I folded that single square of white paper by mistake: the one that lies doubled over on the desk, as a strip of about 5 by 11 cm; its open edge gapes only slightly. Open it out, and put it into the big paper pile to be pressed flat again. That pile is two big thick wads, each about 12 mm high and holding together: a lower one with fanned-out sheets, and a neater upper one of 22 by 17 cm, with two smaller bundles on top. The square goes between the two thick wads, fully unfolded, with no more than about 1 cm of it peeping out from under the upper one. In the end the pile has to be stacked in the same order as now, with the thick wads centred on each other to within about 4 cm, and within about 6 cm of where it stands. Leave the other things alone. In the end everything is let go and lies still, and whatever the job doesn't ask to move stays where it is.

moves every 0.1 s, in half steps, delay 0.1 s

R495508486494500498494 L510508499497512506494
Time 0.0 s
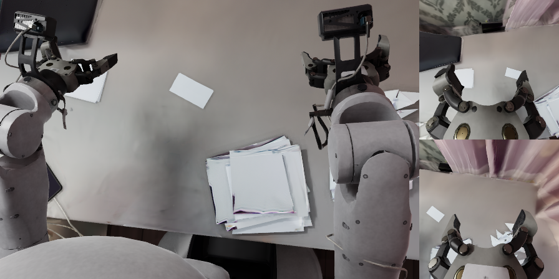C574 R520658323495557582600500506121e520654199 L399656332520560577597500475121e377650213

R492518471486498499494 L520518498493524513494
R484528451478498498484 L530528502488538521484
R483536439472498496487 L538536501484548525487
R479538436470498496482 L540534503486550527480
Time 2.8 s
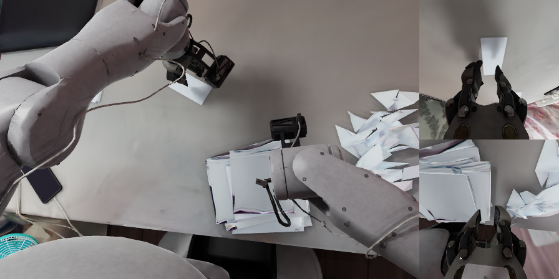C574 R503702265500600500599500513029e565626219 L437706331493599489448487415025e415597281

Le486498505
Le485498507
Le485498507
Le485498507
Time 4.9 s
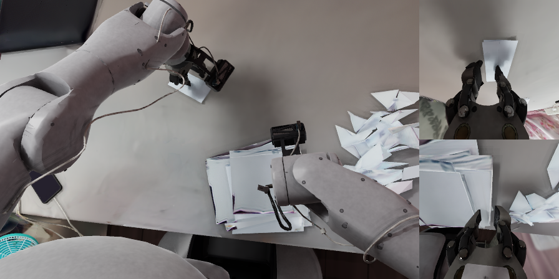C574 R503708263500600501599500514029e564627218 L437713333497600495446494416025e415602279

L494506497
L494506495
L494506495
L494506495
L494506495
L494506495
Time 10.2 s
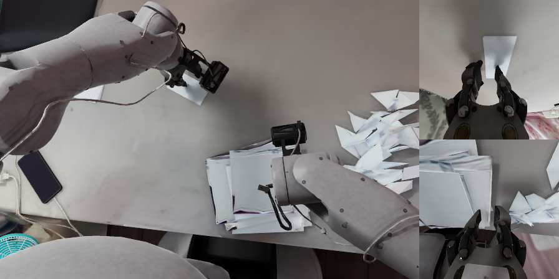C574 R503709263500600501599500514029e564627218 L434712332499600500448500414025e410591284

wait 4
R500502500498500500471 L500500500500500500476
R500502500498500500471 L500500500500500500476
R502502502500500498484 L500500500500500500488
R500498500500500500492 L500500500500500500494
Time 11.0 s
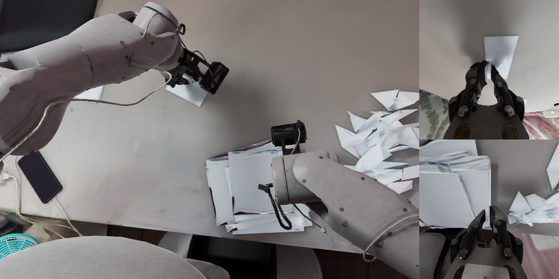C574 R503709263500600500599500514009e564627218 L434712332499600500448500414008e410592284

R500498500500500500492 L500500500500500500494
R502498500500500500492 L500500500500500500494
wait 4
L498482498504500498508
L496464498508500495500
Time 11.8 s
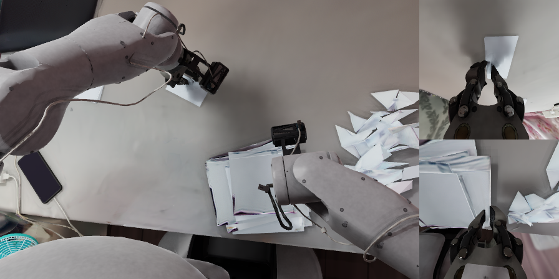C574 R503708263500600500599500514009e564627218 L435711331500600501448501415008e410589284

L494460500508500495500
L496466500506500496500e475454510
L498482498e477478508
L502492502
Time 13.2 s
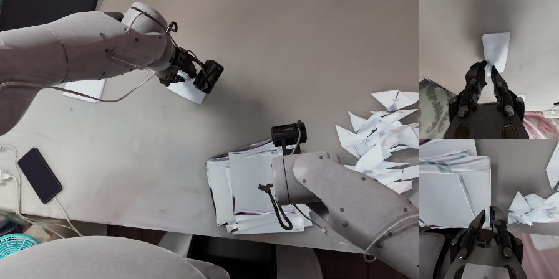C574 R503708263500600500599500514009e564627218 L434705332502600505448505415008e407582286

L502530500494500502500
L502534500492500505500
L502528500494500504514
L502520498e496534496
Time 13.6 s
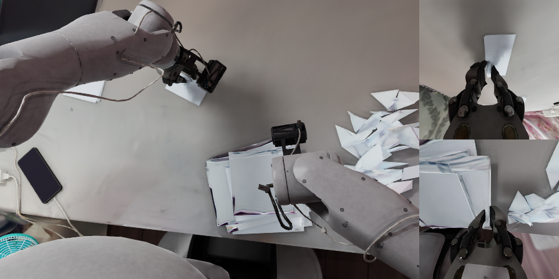C574 R503708263500600500599500514009e564627218 L434710332500600500448500414012e408589285

L500510498498500500507e492518499
L504504498
hold
L502502496
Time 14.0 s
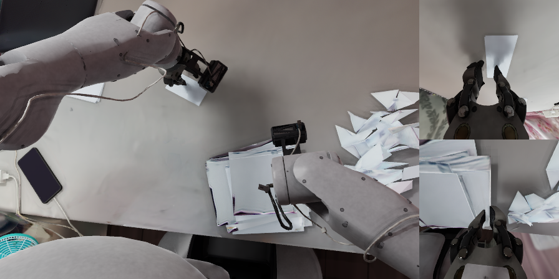C574 R503708263500600500599500514009e564627218 L434711333499600500448500414020e407592285

L502504496
L502502496
hold
hold
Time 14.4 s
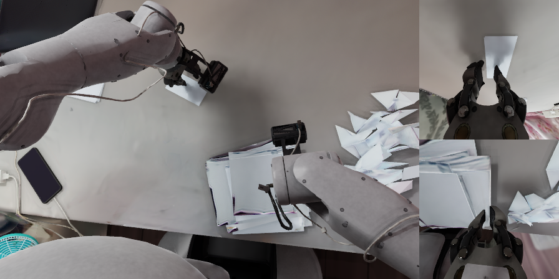C574 R503708263500600500599500514009e564627218 L434711332500600499448499414020e407592284

hold
hold
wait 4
L500500500500500500481
L500500500500500500481
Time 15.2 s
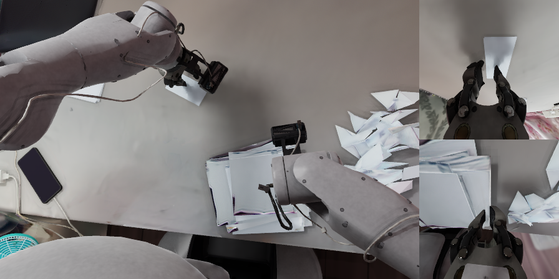C574 R503708263500600500599500514009e564627218 L434711332500600500448499414009e407592284

L500500500500500500492
L500500500500500500494
L500500500500500500494
L500500500500500500494
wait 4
L498484498504500498508
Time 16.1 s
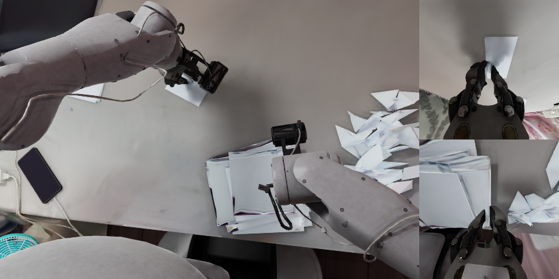C574 R503708263500600500599500514009e564627218 L434711332500600500448499414007e407590285

L496466496510498495500
L492462497508498497500
L494470497506500498500
L496486498
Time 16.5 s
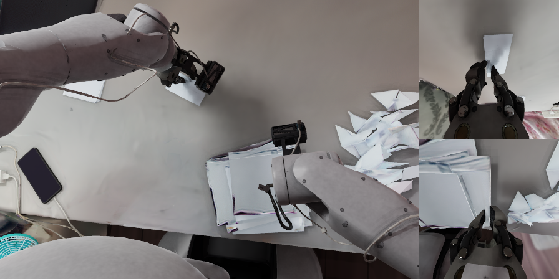C574 R503708263500600500599500514009e564627218 L434705331503600506449506414008e405582286

L494496498e486496503
Le488504503
hold
L498502498
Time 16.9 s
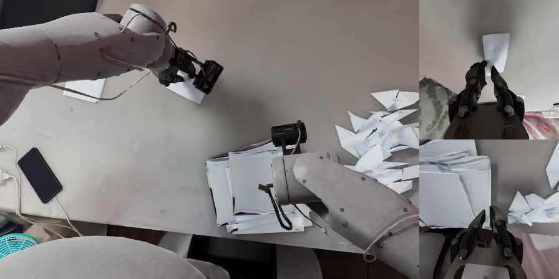C574 R503708263500600500599500514009e564627218 L434704331503600506449507414008e403581287

L496502498
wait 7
L500508500496500502500
L502518502494500502500
L506526503494500502500
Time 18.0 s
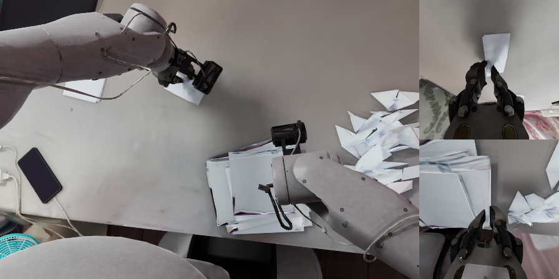C574 R503708263500600500599500514009e564627218 L433706331502600504449504414008e404584286

L504530502492500505500
L504522502496500502514
L504516504498500500500
L504506502498500500509
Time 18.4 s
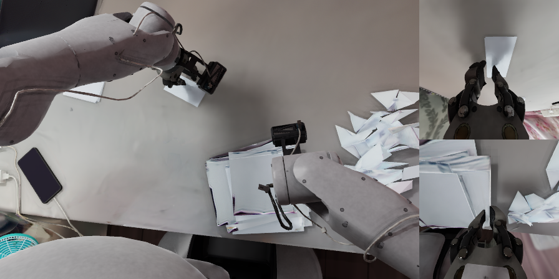C574 R503708263500600500599500514009e564627218 L433711332499600500449499414019e406590285

L504502502
hold
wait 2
L502500500500500500505
L502500500500500500505
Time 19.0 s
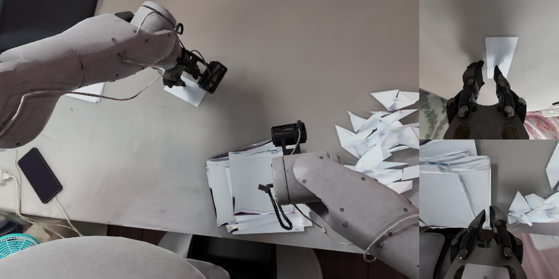C574 R503708263500600500599500514009e564627218 L434711332499600499449499414022e406592285

hold
hold
hold
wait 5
L500500500500500500476
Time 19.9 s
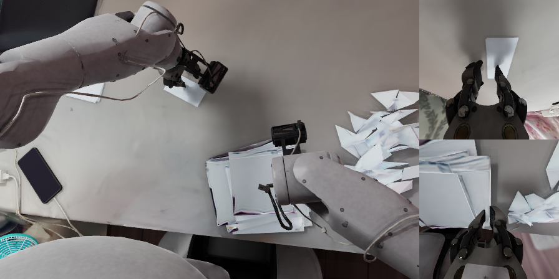C574 R503708263500600500599500514009e564627218 L434711332499600499449499414024e406592285

L500500500500500500476
L500500500500500500488
L500500500500500500495
L500500500500500500495
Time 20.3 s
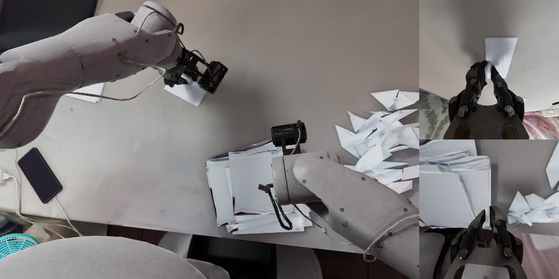C574 R503708263500600500599500514009e564627218 L434711332499600499449499414007e406590285

L500500500500500500495
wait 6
L500484498506500498508
L498466498509500493500
L496462498508500495500
L496470500506500498500
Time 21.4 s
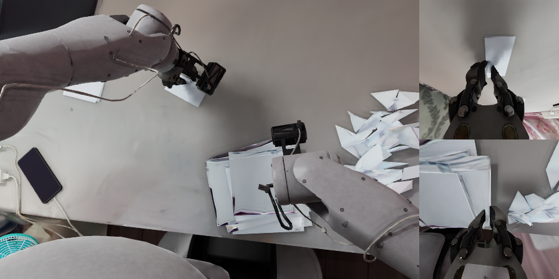C574 R503708263500600500599500514009e564627218 L433707331502600505449505414007e405585286

L502484498
L500492500
hold
hold
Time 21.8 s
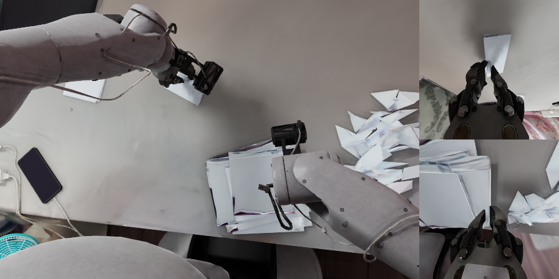C574 R503708263500600500599500514009e564627218 L433705331502600505449506414007e404581287

L500498504
L500498504
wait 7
R496482498 L502470498504504498500
R494462498 L502440498506510496500
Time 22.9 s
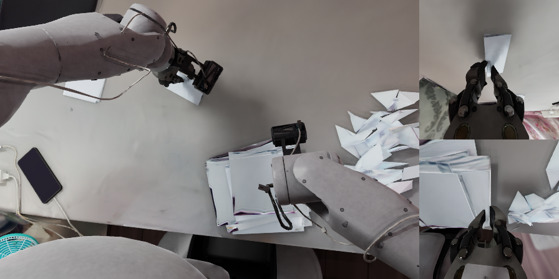C574 R503707263500600500599500514009e565626219 L434703331503600507448507415007e403577287

R492448503 L502414496507514493500
R493442507 L502404494509514493500
R492452529 L503410464505522494500e459408485
R492464549 L507420437502530494500e454414482
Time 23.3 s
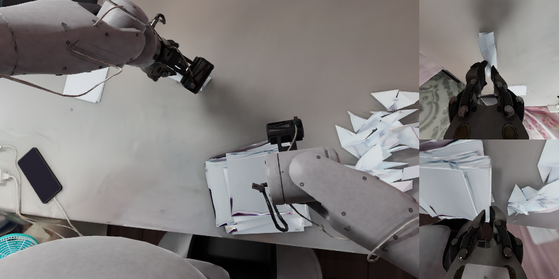C574 R501697264500600499599500514009e565624223 L434685329509599512438515423007e398561285

R489480565e488490555 L510454405496534494500
R488490571e485490559 L511482389494536497500
R492492573 L508496375492536499500
R490494571 L508496377492536499500e481478492
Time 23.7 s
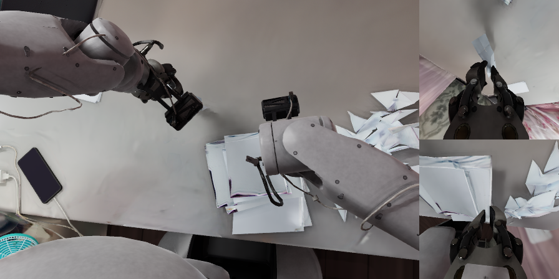C574 R500694277500600500599500514009e562623232 L436679308514599506421515441007e393549282

R489496561 L506496377492536499500e480486496
R488494555e484484547 L508498379492534499500
R491496541e491476543 L508498379492536499500
R499496534 L508498379492536499500
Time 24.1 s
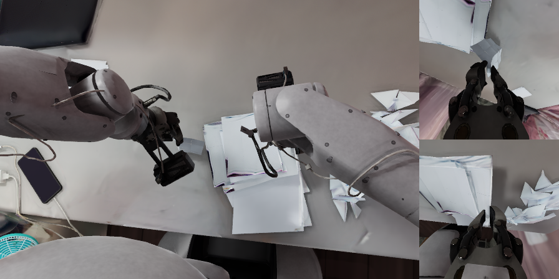C574 R498694288499600500599501514009e559622239 L438678283516599497408514463007e392546281

R499498516 L505498389492532499500e502502502
R498498504 L504498401494530498500e500508504
Re505478514 L504500427494520500500
Re507474517 L504500446496514500500
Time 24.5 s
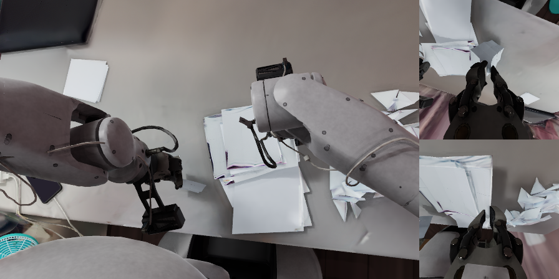C574 R497694289499600500599501514009e559620242 L439678264516598490403514481007e393546280

R506498503 L500500474498508500500
R504500502 L497502486
L498502496
hold
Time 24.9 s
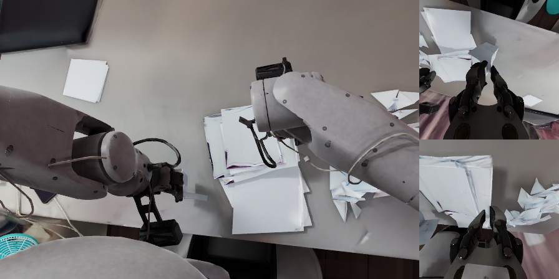C574 R498693290500600501599500514009e559618243 L439678261516598489402514485007e394546280

hold
L498502496
hold
hold
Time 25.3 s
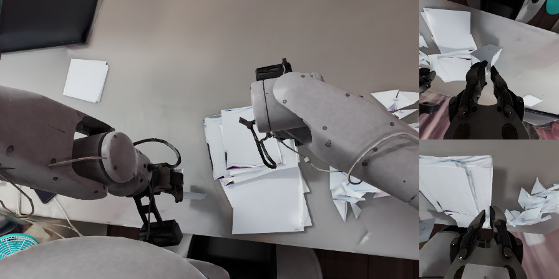C574 R498694289500600500599500514009e559618244 L439678261515598488402514485007e394546280

hold
hold
hold
hold
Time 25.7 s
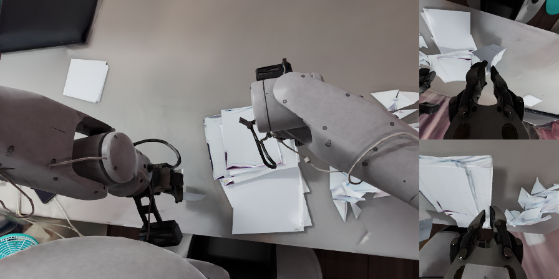C574 R498694289500600500599500514009e559617244 L439678261515598488402513485007e394546280

hold
hold
hold
hold
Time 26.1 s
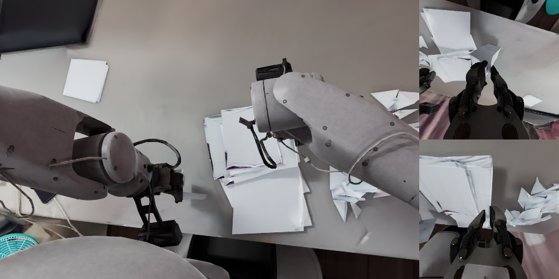C574 R498694289500600500599500514009e559617244 L439678261515598488402513485007e394546280

hold
hold
hold
hold
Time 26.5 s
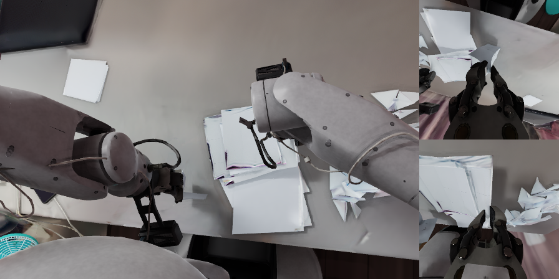C574 R498694289500600500599500514009e559617244 L439678261515598488402513485007e394546280

hold
hold
hold
hold
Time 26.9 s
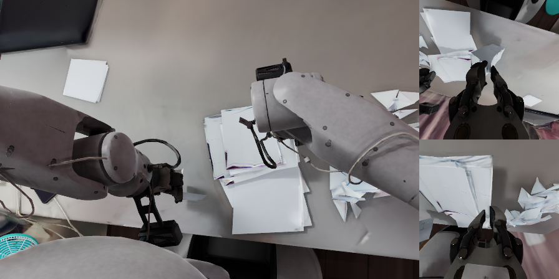C574 R498694289500600500599500514009e559617244 L439678261515598488402513485007e394546280

hold
hold
hold
hold
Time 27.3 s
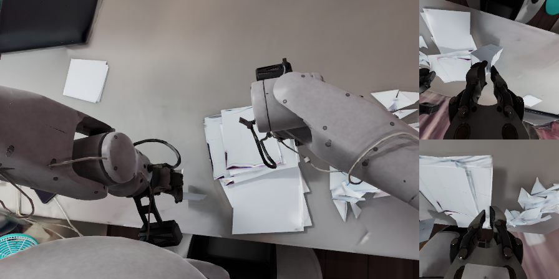C574 R498694289500600500599500514009e559617244 L439678261515598488402513485007e394546280

hold
hold
hold
hold
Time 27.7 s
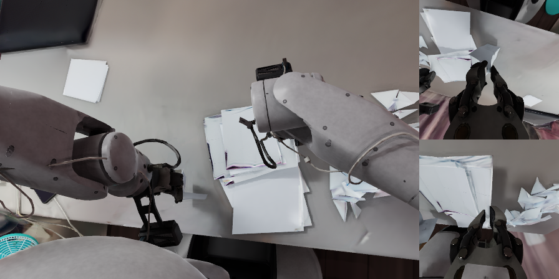C574 R498694289500600500599500514009e559617244 L439678261515598488402513485007e394546280

hold
hold
hold
hold
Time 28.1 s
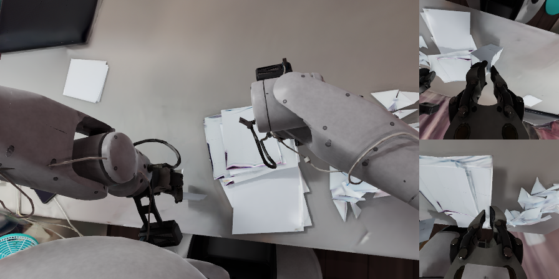C574 R498694289500600500599500514009e559617244 L439678261515598488402513485007e395546280

hold
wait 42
L523496482494500497500
L543492462487498491500
L566490450485498487500
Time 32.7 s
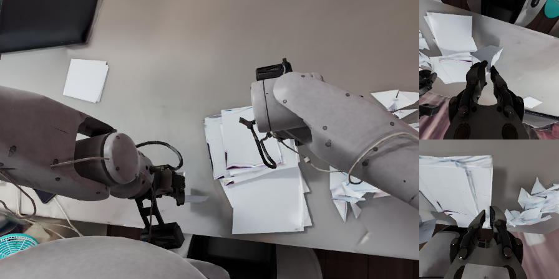C574 R498694289500600500599500514009e559617244 L443677257518597484403515483006e396548281

L576490448485498485500
L589504465491498483500
L595520484499496482500e524562520
L588544499509496485500e534576519
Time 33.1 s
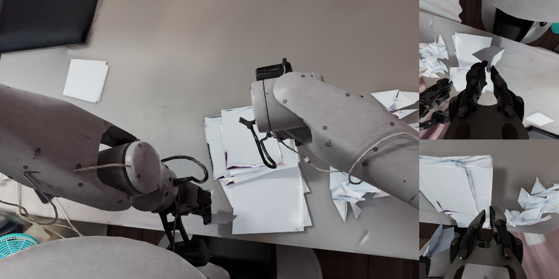C574 R498694289500600500599500514009e559617244 L459678250529593479405524480006e401556283

L583560503515498487500
L577570504517498487500
L573574506519498486500
L567574507519498490500e536600495
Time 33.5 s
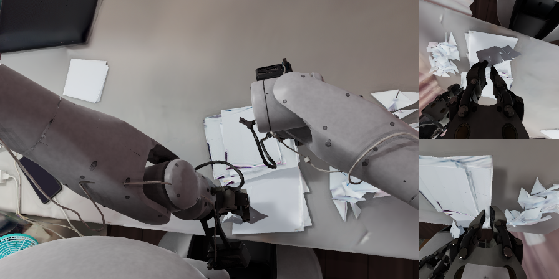C574 R498694289500600500599500514009e559617244 L476692252539592492409537482005e410572284

L567568507519498490500e523604492
L567554505515496487500
L563544505513498487500
L549534512511500489500e503566488
